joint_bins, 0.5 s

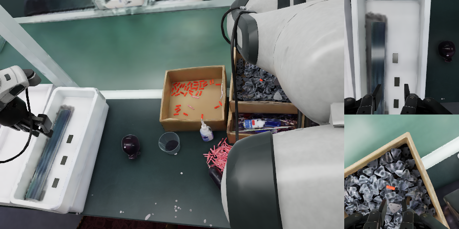R joints 11 30 -8 -99 7 129 30, 671 -258 145, 2 2 -100, -52 -85 -3, 29. L joints 37 -14 -28 -144 -8 131 18, 436 376 219, 0 0 -100, -5 -100 0, 40. Camera 153 -195 866, 45 28 -85, 13 -96 -25

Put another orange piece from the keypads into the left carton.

130 136 124 135 134 129 158 84 128 128 128 128 128 128 128 114
